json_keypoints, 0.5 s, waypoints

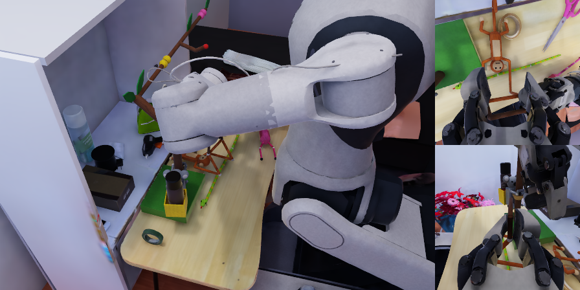R 316 -58 155, 25 96 16, 97 -25 1, 8. L 390 -41 157, 27 -34 -90, -21 -93 29, 55. Camera 53 802 957, 22 -69 -69, -95 -30 0
{"right": {"points": [286.8, -173.0, 135.8, 302.8, -54.8, 154.7, 329.7, -61.8, 155.1]}, "left": {"points": [357.2, -0.9, 264.9, 381.9, -76.5, 167.5, 397.8, -6.1, 146.0]}}

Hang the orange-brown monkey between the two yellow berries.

{"right": {"points": [286.8, -172.9, 135.9, 306.4, -55.7, 154.8, 325.8, -60.6, 155.1]}, "left": {"points": [375.5, -14.6, 224.8, 394.0, -80.1, 119.0, 411.1, -8.0, 104.3]}}
